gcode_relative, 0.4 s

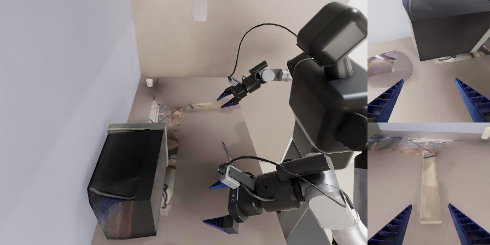R 300 -398 31, 86 14 -50, 17 -99 0, 73. L 441 320 192, 79 -21 -58, -25 -97 1, 103. Camera 516 651 759, -1 -77 -64, -100 0 0

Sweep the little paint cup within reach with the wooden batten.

T1 G91 G1 X5.0 Y0.8 Z-10.1 A0.0 B0.0 C0.0 S32.4
